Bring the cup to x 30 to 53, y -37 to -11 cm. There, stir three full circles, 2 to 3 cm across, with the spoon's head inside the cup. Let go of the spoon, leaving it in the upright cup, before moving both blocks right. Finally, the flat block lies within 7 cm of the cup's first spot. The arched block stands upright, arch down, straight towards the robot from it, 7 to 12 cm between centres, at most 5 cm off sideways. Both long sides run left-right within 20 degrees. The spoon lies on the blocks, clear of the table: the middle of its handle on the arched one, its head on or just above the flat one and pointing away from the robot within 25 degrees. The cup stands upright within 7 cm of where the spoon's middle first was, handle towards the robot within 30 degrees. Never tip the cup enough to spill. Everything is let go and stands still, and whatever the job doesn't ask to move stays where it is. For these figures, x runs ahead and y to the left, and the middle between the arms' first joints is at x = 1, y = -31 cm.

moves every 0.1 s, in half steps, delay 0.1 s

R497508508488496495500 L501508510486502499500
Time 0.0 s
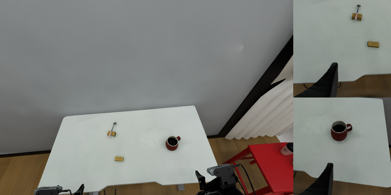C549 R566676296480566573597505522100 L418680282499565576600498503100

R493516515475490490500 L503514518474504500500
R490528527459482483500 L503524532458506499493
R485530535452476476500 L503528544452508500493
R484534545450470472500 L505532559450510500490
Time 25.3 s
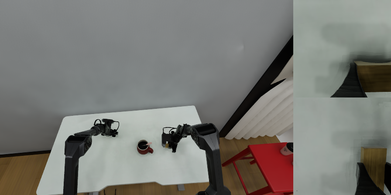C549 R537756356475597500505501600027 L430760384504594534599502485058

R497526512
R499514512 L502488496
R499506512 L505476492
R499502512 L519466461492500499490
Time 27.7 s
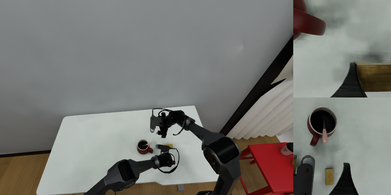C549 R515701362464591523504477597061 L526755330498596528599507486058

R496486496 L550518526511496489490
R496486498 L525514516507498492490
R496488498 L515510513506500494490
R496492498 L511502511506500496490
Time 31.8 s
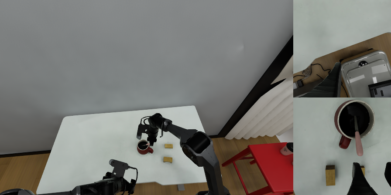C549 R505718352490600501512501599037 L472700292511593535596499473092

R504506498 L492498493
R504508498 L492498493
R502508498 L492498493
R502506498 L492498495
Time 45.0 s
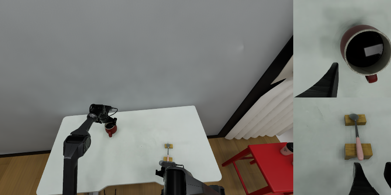C549 R530739319508566574599500489035 L429732390502599517598501480099

hold
hold
hold
hold
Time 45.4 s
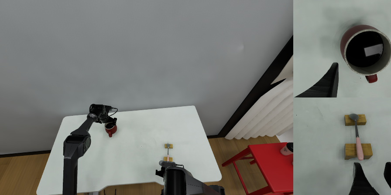C549 R530739319508566574599500489035 L429732390502599517598501480099

hold
hold
hold
hold
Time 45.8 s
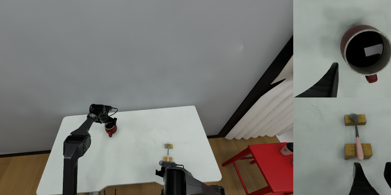C549 R530739319508566574599500489035 L429732390502599517598501480099

hold
hold
hold
hold
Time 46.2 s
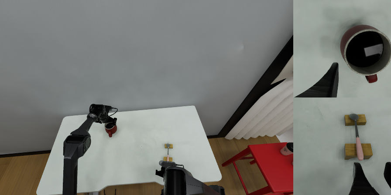C549 R530739319508566574599500489035 L429732390502599517598501480099

done
